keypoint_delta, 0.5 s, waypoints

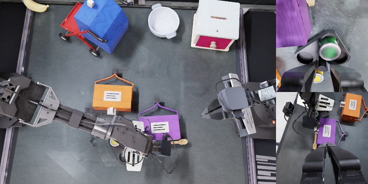R 186 674 120, -70 69 -16, -22 1 98, 0. L -37 897 51, -22 97 3, -6 2 -100, 16. Camera 939, 1 97 26, 100 -1 0

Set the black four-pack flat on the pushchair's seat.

R500500500 L500443499501499517499499485
